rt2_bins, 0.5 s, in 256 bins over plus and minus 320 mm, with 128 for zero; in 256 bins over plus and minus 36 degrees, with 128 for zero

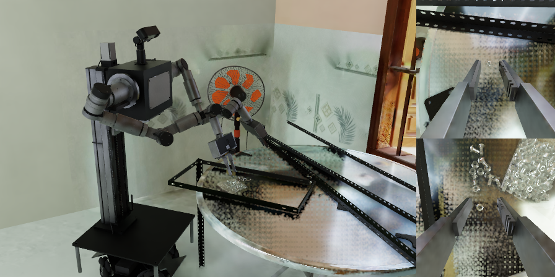R 450 21 34, 40 -10 -91, -23 -97 1, 33. L 546 293 86, 41 41 -81, 71 -71 1, 24. Camera 947 -1675 845, -32 88 -34, 94 34 0

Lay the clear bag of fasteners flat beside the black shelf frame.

0 132 116 132 131 136 98 129 128 128 128 128 128 128 186
